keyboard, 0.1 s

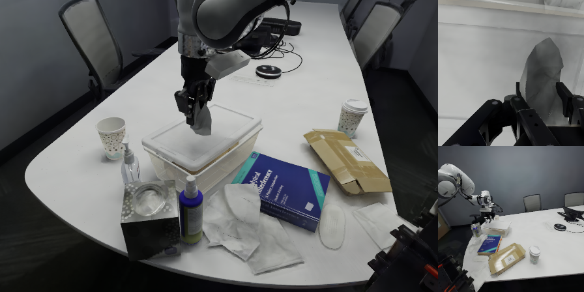R -43 389 655, -1 100 -2, -55 -2 -84, 40. Camera 589, 3 59 81, 100 -5 0

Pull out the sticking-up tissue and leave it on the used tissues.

> d10 f2 s28 q4 x39
